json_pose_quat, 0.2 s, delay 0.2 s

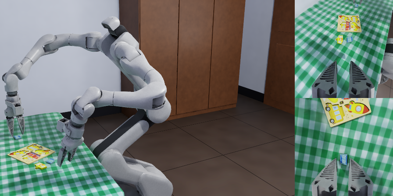R 535 -260 32, 0 -1 -100, 98 18 0, 50. L 375 280 67, 20 -37 -91, -87 -49 0, 53. Base. Camera 659 1748 839, -42 -86 -30, -90 44 0
{"right": {"position": [0.535, -0.260, 0.032], "rotation": [0.004, 0.641, 0.768, -0.005], "gripper": 0.050}, "left": {"position": [0.375, 0.280, 0.067], "rotation": [0.111, 0.842, -0.494, 0.186], "gripper": 0.053}, "base": [0.000, 0.000, 0.000]}

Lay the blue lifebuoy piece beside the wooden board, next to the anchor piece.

{"right": {"position": [0.535, -0.261, 0.019], "rotation": [0.005, 0.642, 0.767, -0.006], "gripper": 0.052}, "left": {"gripper": 0.054}}
